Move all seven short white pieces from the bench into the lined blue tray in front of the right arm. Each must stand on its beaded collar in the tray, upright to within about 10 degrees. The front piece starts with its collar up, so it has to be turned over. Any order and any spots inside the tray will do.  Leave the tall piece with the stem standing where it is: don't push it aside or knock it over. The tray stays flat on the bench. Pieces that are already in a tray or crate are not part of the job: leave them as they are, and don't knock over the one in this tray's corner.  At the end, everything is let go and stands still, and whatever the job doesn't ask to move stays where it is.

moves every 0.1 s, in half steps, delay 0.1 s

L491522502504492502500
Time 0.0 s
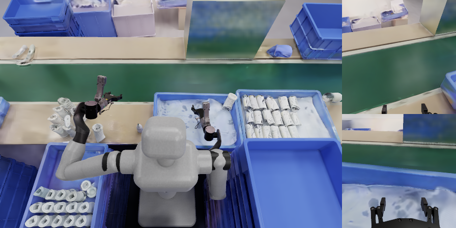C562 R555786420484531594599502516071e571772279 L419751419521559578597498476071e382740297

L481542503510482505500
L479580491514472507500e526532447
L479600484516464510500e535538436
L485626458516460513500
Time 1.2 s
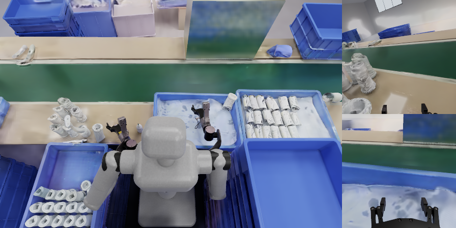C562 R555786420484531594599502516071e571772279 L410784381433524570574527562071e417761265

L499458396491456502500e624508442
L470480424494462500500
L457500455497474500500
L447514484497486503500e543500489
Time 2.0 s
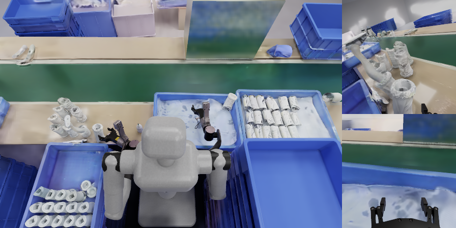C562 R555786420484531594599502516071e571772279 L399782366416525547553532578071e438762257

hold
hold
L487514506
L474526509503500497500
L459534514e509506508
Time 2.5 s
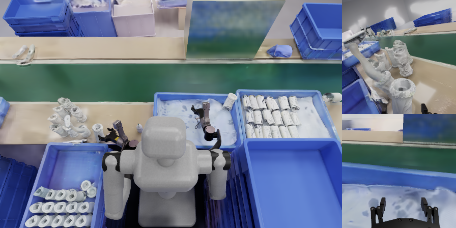C562 R555786420484531594599502516071e571772279 L398784366416526548554531578071e438763257

L450538516e509510514
L455532512
L464526510
L476514509
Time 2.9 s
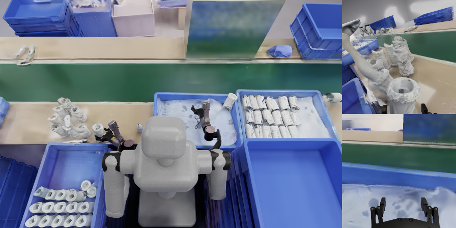C562 R555786420484531594599502516071e571772279 L390791369416526548554531578071e438764259

L485506507
L491500505501498502460
L496500501501498502460
L498500501500500500460
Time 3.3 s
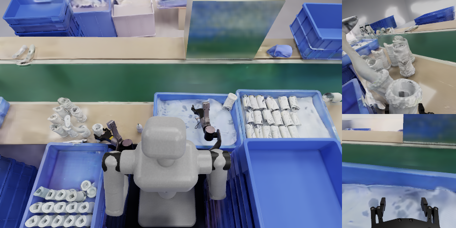C562 R555786420484531594599502516071e571772279 L387792371415525547553531579055e437765261

L500500500500500500460
L500500500500500500460
L500500500500500500460
R496494501501500502500 L499480511
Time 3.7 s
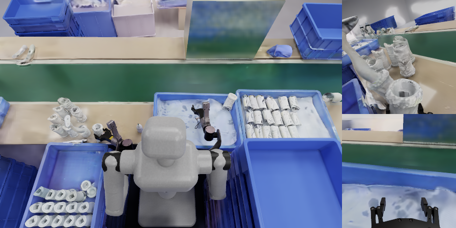C562 R555786420484531594599502516071e571772279 L387792371416525547553531579055e437765261

R491486502502500506500 L500462521
R490480503504500507500 L498452525
R488478505505500509500 L499458524
R485474504505500509500e505500503 L507464530512502495490
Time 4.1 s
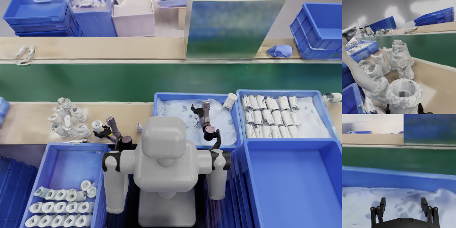C562 R554783421483529594598506516071e570772279 L387786375416526547553531578055e438767264

R483468504506498510500e508500504 L515470540518506490490
R478462505509498511500 L526472556526510484490
R478460505509498514500 L535470570533514480490
R475456505509498514500 L543470579538516473490
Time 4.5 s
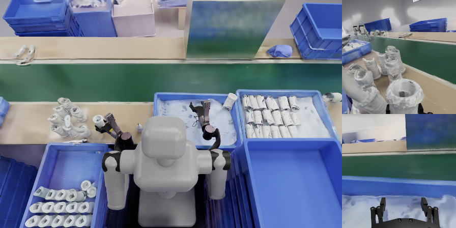C562 R550778421480524595598512517071e570772280 L391781384421526555560515579055e438769268

R475452508510498515500e504502507 L546474582538516468490
R472448508510498515500e508502509 L548472582537516466490e478514539
R474448506510496512500 L546472579534516466490e471512540
R473446505512496514500 L552470577533520467490
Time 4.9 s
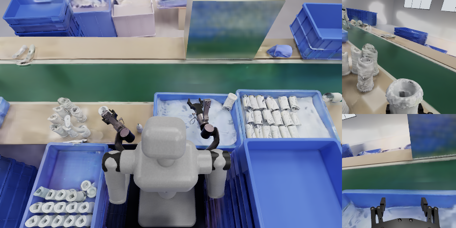C562 R546768423477515596596521520071e569773281 L401777400435528571568479571055e438772275

R473448505512496514500 L556470573532520463490
R471448503512496514500e505502512 L560470565529518460490
R474446503512496514500e512502514 L563468562527518461490e490508535
R474448503512496511500 L569466554525520461490e482506531
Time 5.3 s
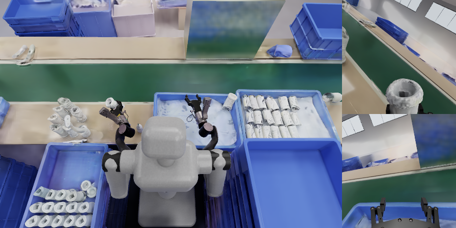C562 R540757423473504596592530525071e568774283 L415772416456527586564443551055e438775282

R474448503512496511500 L575464552522522461490
R474448503512496514500 L583462545519522458490
R474446503513496512500e510504518 L585460541518522456490e499506530
R473446502512494511500e517502520 L589460535515524456490e490504529
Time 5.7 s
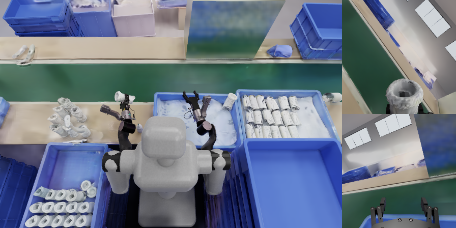C562 R536748424471496596589535529071e567774285 L430767424476525594552422534055e438776287

R473448502512494508500 L592456532513526460490
R476446502513496510500 L595454529515526459490
R474446501513496510500 L598450530515524456490
R476448499513496510500e509502524 L598452530514524457490e494504536
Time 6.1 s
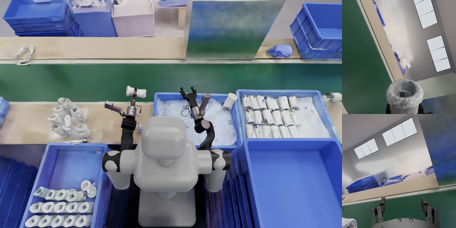C562 R530737425468484594586538535071e568775290 L451758431503519598526405517055e440777294

R477450501513496510500e515502524 L600448528515526456490e482502541
R479456500512496505500 L594448528515526459490
R482462500510496505500 L594448528515524459490
R484466500508498504500 L594444528516524457490e506500545
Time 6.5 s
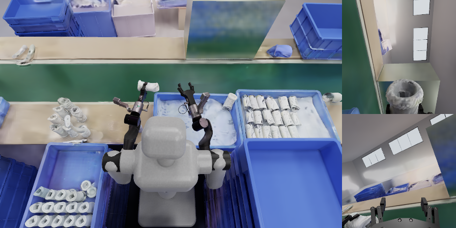C562 R526729425467476591583539540071e569776293 L469750436523506597500400507055e440778300

R484468500510498505500 L596444527515526456490e494498549
R487474500507498505500e515500518 L590446526515526459490
R490480501505498503500e520498517 L590446526515526459490
R492482499 L589444525514528457490e511492559
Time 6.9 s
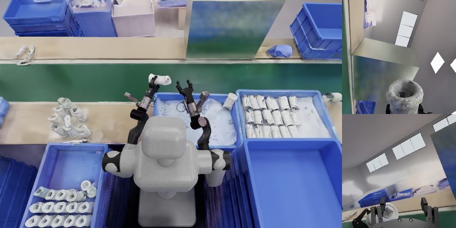C562 R524723424467469589581540543071e569776296 L490738442541484590465406499055e444777311

R492484499504498502500 L586444524512528458490e500488565
R494492500 L576452522511526467490
R497496500 L568456519511524470490
Re512498505 L551464514509518477490e503486547
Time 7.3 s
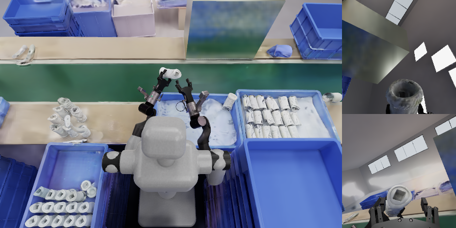C562 R523721424467468589580539545071e570776298 L503729446549467581443418500055e446775321

Re515498506 L537474510506512482490e492486541
L519488504504506492490
L508494501
L502496499
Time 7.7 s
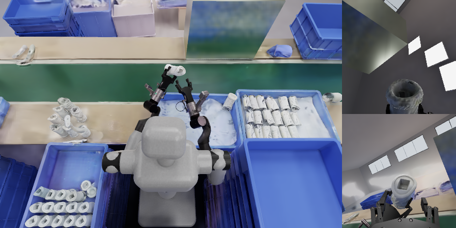C562 R523721424466468588580539545071e572776299 L509725448550459576435424502055e447773327

L503494497
L503496497
L502496499
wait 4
R494494521
R488490539
R478486555
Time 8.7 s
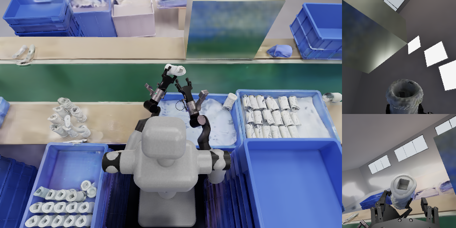C562 R522720428466468589580539545071e570776303 L510725447550458576435424502055e447773327

R472488563
R471492556
R475496545e500492552
R485496529e511492538
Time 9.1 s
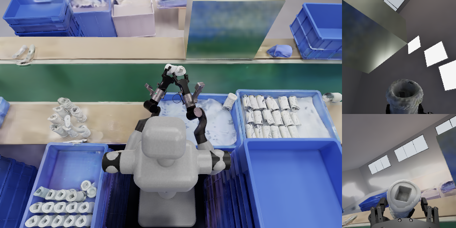C562 R517719438467468589580540545071e567776313 L510725447550458576435424502055e447773327

R490494516
R497496505500500497460
R498498501500500500460
R500500500500500500460
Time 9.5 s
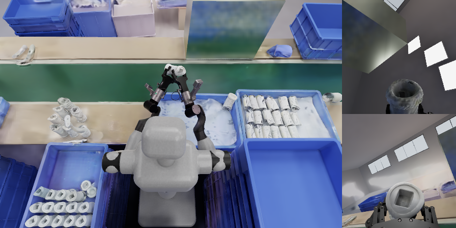C562 R516718441466468588580539545058e568775317 L510725447551458576435424502055e447773327

R500500500500500500460
R500500500500500500460
R500500500500500500460
hold
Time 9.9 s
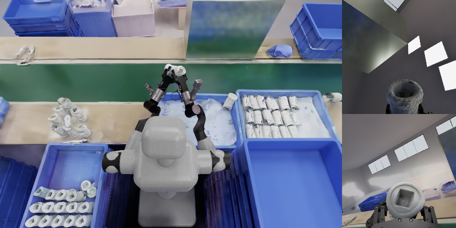C562 R516718441466468588580539545058e568775317 L510725447551458576435424502055e447773327

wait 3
L500500500500500500516
L500500500500500500516
L500500500500500500514
hold
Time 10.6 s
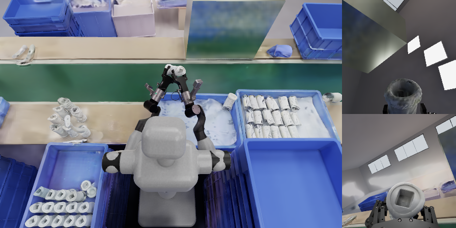C562 R515719441466468589580539545058e568775317 L510724447550458575434425502068e447773327

hold
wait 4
L485514489
L469526476
L457536471500498503500
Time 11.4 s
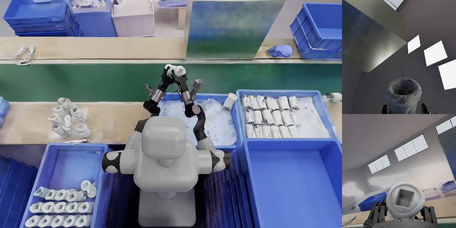C562 R515719441466468589580539545058e568775317 L508726446551458575434425502070e446774325

L454538471
R506506500495506497490e514496504 L444542468498488513500
R510514499488510492490e515496503 L433546467494476521500
R512524495480516486490 L420550461492468528500
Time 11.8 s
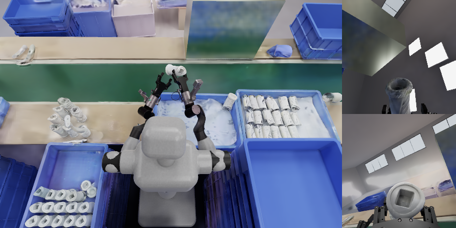C562 R517720441469471591582539541058e569775317 L498733440548462579439421499070e439776315

R519530495477522482490 L412556454492464533500
R524538488472526482490 L408556452488464536500
R530546485468528480490 L409556454486464536500
R537552476466528479490e488502502 L410552455486464536500
